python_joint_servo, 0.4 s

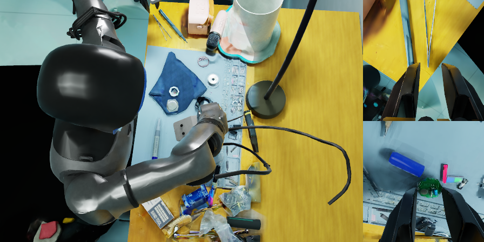R joints -116 3 127 26 10 -21 36, 231 68 15, 8 1 -100, -26 96 -2, 25. L joints 44 77 24 49 -30 -42 -73, 45 417 50, 20 -29 -94, -82 -57 0, 22. Camera 165 -155 915, -2 27 -96, 100 6 0
right.servo_j([-2.017, 0.058, 2.221, 0.448, 0.169, -0.361, 0.636])
right.gripper.move(0.025)
left.servo_j([0.770, 1.341, 0.413, 0.848, -0.523, -0.726, -1.279])
left.gripper.move(0.022)

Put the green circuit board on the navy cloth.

right.servo_j([-2.118, -0.012, 2.173, 0.363, 0.213, -0.377, 0.663])
right.gripper.move(0.011)
left.gripper.move(0.023)
